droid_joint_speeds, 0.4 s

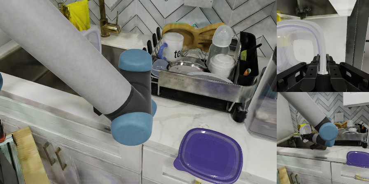R joints -213 -62 116 -50 -50 0, 358 117 148, -29 95 4, -95 -30 3, 12. Camera 216 -494 559, 40 64 -66, 85 -52 0

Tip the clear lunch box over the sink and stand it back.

[-0.01, -0.27, 0.08, -0.28, -0.02, 0.17, 1.00]
